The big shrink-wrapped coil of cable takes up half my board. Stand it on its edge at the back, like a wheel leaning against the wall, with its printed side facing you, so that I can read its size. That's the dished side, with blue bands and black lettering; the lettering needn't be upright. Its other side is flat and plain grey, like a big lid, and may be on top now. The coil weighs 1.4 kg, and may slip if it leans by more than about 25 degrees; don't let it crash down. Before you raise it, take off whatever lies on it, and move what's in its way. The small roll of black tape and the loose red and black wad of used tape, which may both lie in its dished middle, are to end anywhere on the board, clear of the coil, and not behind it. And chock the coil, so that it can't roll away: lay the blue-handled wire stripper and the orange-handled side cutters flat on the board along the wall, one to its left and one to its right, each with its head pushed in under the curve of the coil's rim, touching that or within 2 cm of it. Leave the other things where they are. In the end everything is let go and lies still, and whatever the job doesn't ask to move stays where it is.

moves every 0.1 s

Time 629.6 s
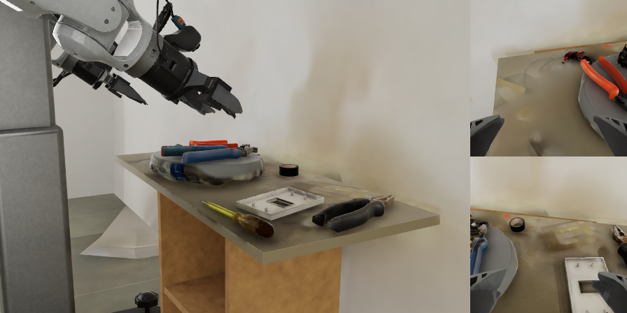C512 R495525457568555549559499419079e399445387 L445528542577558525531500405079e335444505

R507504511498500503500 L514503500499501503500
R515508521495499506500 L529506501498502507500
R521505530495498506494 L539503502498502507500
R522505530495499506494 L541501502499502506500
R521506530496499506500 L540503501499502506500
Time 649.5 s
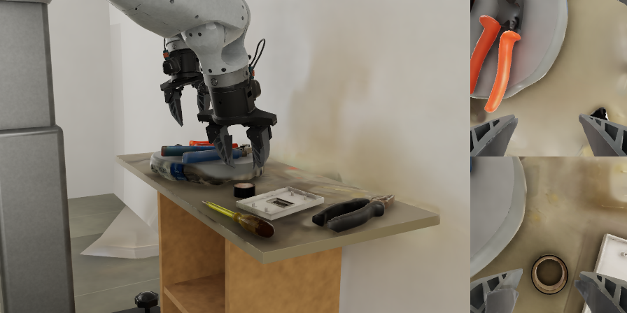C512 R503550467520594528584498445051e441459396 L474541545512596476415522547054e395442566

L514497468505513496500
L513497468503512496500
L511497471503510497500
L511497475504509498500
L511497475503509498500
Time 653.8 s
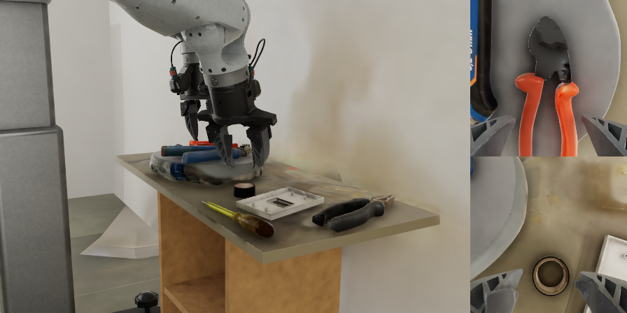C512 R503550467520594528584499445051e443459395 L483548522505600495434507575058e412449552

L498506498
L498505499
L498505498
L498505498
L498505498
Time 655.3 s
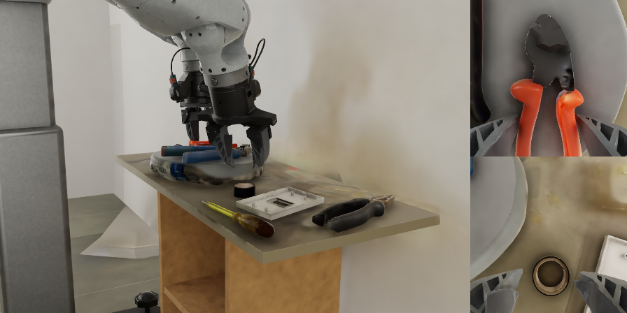C512 R503550467520594528584499445051e443459395 L482552522504600495434507575048e413450550

L500500500500499500460
L500500500500499500460
hold
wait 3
L500492500
L500483500
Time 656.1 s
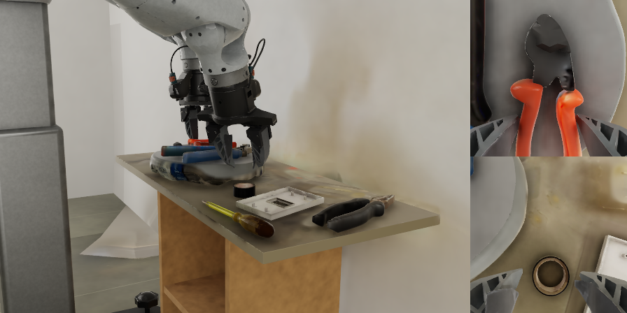C512 R503550467520594528584499445051e443459395 L482550522504600495434506575048e412450550

L503475504500495499490
L505470508500489498490
L508480514501485498490
L508492518501484498490
L507498522501483498490
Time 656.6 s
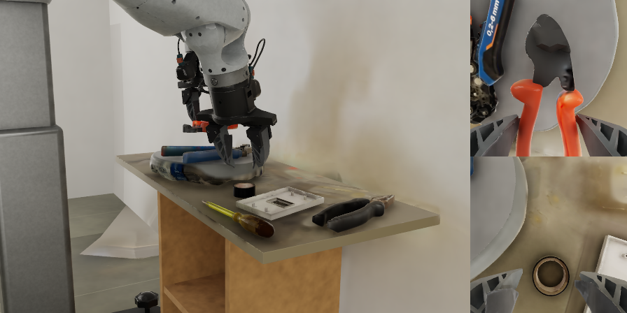C512 R503550467520594528584499445051e443459395 L485541528508600498418508557048e409449554

L507500525501482498490
L507501525500482499490
L507500525500482498490
L508500525501482498490
L507500524501482498490
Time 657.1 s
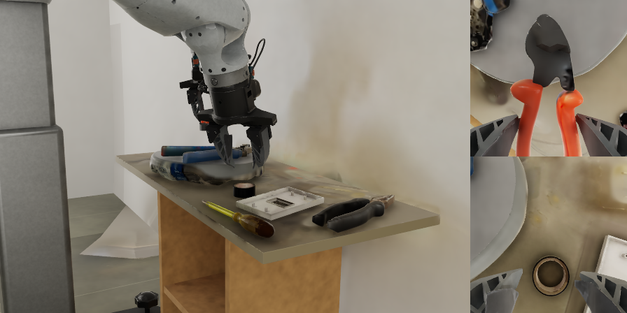C512 R503550467520594528584499445051e443459395 L488541541510599502404510527048e408449554

L508500523500482497490
Re505498497 L509500521499482497490
Re505497496 L508500523500482497490
L509499523500483497490
L508501522500483497490
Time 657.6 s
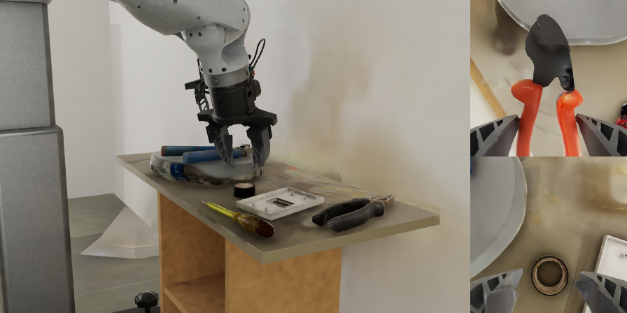C512 R504550467520594528584498446051e444458395 L492541553514599506401514495048e408450553

L509502521500482497490
L508506519499482497490
L507509518499482496490
L505514516499482496490
L504518514499483496490
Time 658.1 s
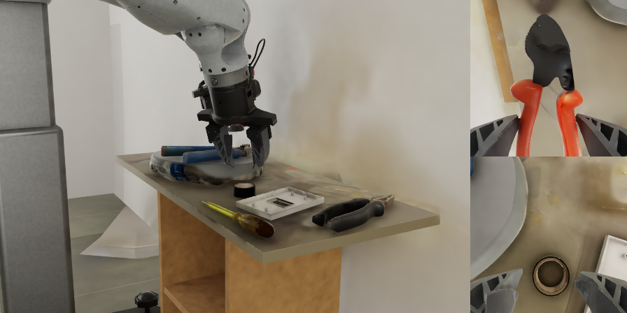C512 R503550467520594528584499445051e444458395 L495546562518598510409521463048e411451549

R498490505499502499515 L504521513499483496490
R496479510499503498515 L503523513499483497490
R491477523500504497518e489505508 L501522507499489499490
R489482528499505496512e486509517 L501518504500495499490
R487488526500503498506 L503511502
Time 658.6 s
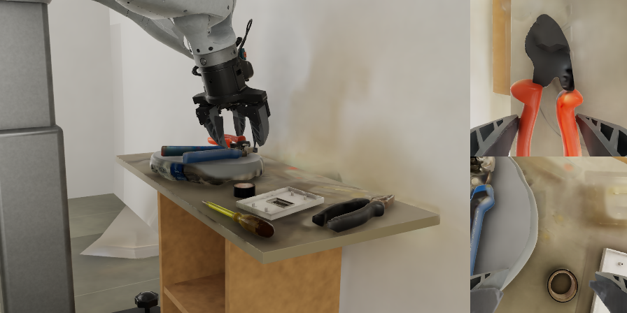C512 R501541475527593524580492440075e440461399 L496557566520597513419524446048e416452543

R487494527500503498500 L502508501
R486498530499504498500 L504507501
R487498530500502498500 L503505501
R489498529499502498500 L503502501500500500517
R487498532499503497500 L503499501500500500517
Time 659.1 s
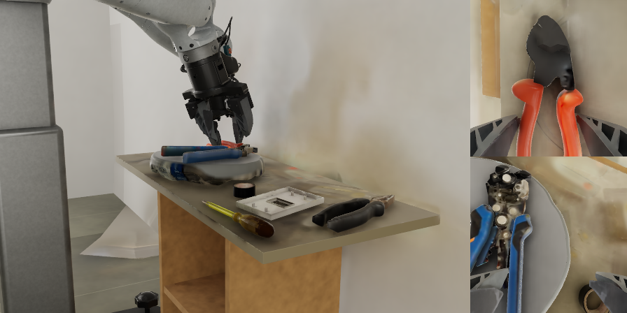C512 R496540488533592520575487435075e439463408 L496560566519597513419523446056e420452540

R489497530500502498500 L504497501500500499514
R488499527500503499500 L502498501
R491499524499503498500
R491499519
R496500508e506500504 L500493501
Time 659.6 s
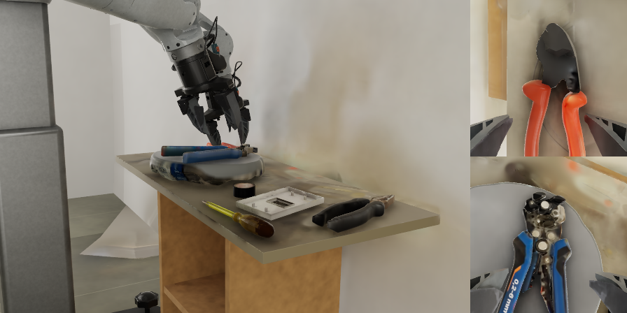C512 R491539500536592518572485432075e435465419 L497559566520597513420524445064e420451541

Re509499498 L500486501
L502484500
L501491499
L500494499
L499493499
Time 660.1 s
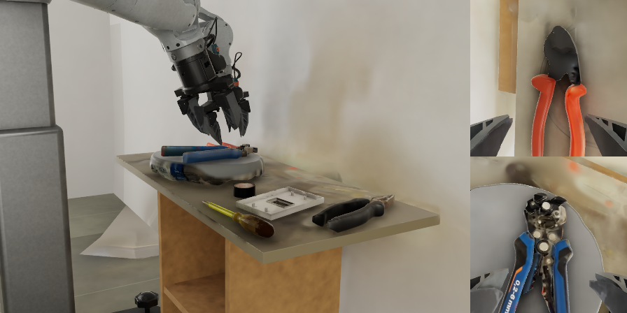C512 R491539500536592518572485432075e437465418 L496554566520597513420524445064e415452544

Re511499496 L501492500
Re513499495 L501493500
R503499499 L500494500
L500495500
L500495499
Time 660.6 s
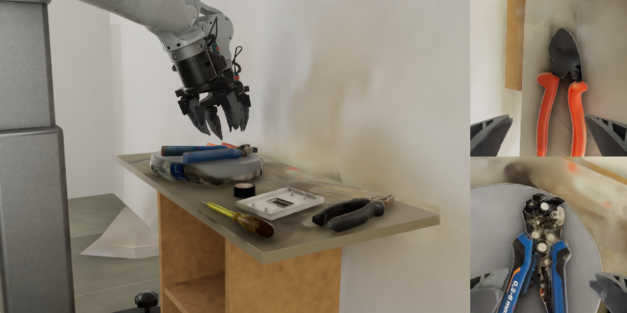C512 R491539500536592518572485433075e439465417 L497550566520597513420524445064e413452545

L500496499
Re512498496 L500498500
Re512498497
R502499500
hold
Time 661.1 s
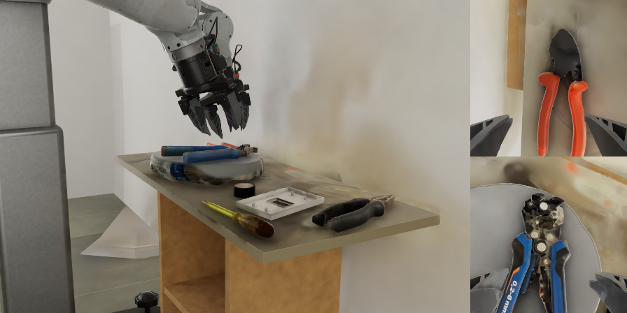C512 R492539500536591518572484433075e442465417 L497550566520597513420524445064e413452546

R498500501
hold
hold
hold
hold
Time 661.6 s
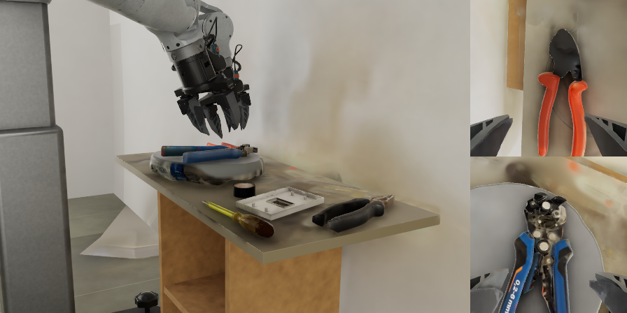C512 R491539500536592518572485432075e442465416 L497550566520597513420524446064e413452546

hold
hold
R500505501498503504500
R500510503497505508500
R502513505498506508500
R502515504498506507500e514498515
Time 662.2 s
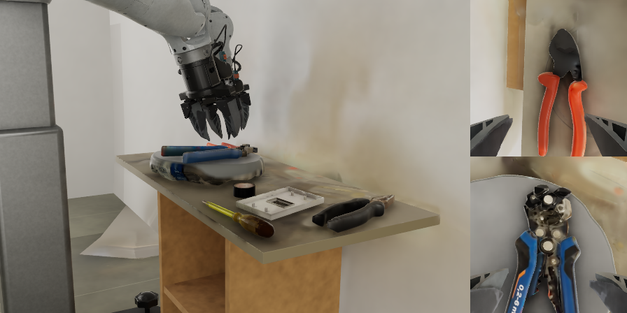C512 R491543501527595513569490428075e443465422 L497550566520597513420524446064e413452546

R501513503498504506500e517497511
R504510501
R502509500
R499508500
R500506500e512497498
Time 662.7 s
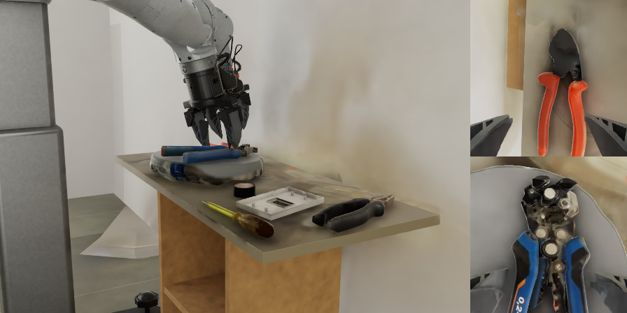C512 R491548502525596511568491427075e447464425 L497550566520597513420524446064e413452546

R500506500e515497497
R503505497
R501506498
R500506499
R500503499500500500460e508498499
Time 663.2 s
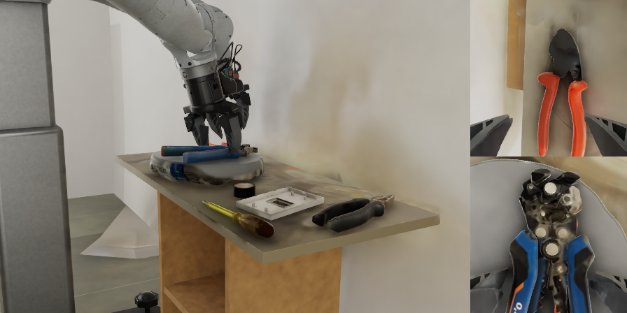C512 R491550502525596511568491427075e451463425 L497550566520597513420524446064e413452546

R500501500500500500460e507498499
R501500499499500500460
R501500500500500500460
R500500500500500500460
hold
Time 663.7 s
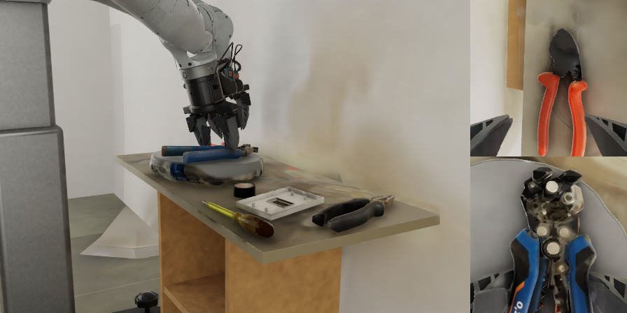C512 R491551502524596511568491427062e453463424 L497550566520597513420524446064e413452546

hold
hold
hold
R500492500
R500483500
R506479502501494499490
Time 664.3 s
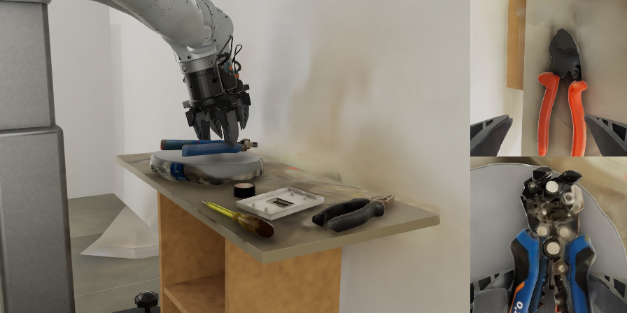C512 R491547501524597511569491428062e454462423 L497550566520597513420524446064e413452546

R511479502501489499490e527491485
R520487500501485498490e541484485
R529493500501482496490
R529497498500482496490
R528498498500482496490
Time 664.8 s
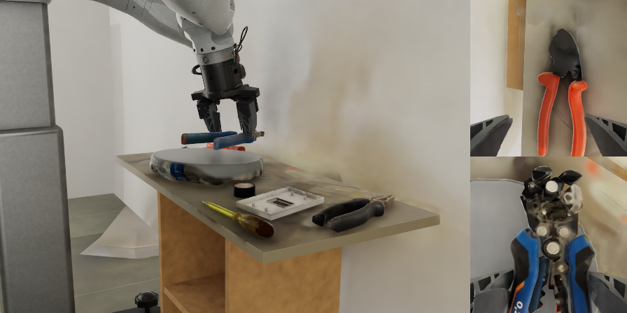C512 R499543502521596520586491451062e470455418 L497550566520597513420524446064e413452546

R529497498500483496490e541471498
R530497498500483496490e539470501
R532497498500482495490
R530497498500483496490
R528498497500483495490
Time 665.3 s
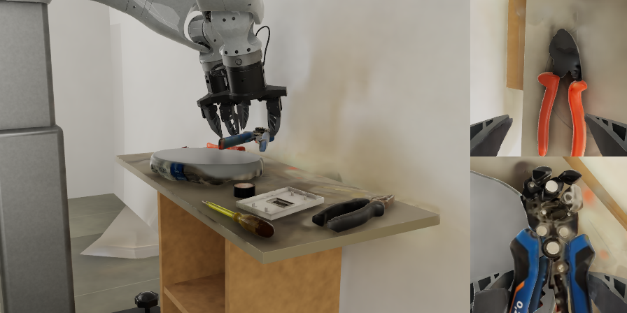C512 R511543502518594528597487480062e485443418 L497550566520597513420524446064e413452546

R530497498501483494490
R528498497501483495490
R528498497501484495490
R527501498501484495490
R525503498501484495490
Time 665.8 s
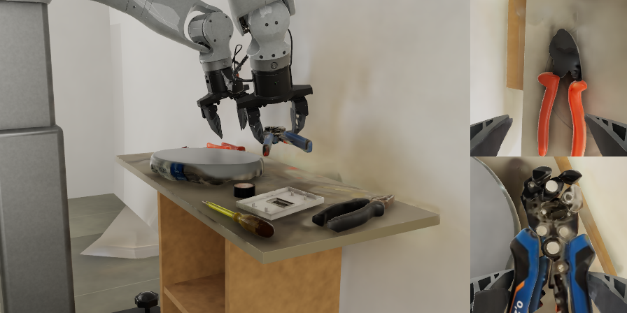C512 R523543501515592536597480511062e491436420 L497550566520597513420524446064e413452546

R522508499501484495490
R519512499501484494490
R517517498501484494490
R515521498501484494490
R510522498500491496490
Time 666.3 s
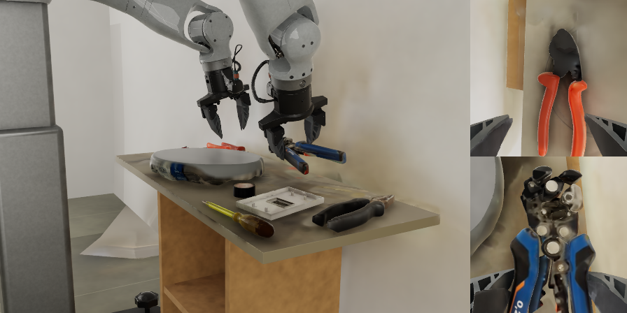C512 R532551501513589543588470537062e490437428 L497550566520597513420524446064e413452546

R503523498
R500519500
R499515499
R499508499500499500516 L499500494499505501487
R499503499500499500516 L498500489499510501487
